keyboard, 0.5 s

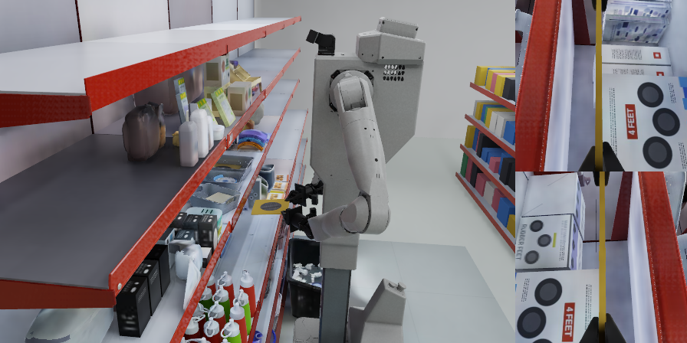R 134 833 1889, -75 6 -66, -9 -100 1, 4. L 112 832 1762, -53 7 84, 8 100 -2, 4. Camera 1073, 0 34 94, 100 0 0

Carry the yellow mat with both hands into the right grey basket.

R> a2 r120 s2 j3 x4 L> a1 r120 s1 j3 x4
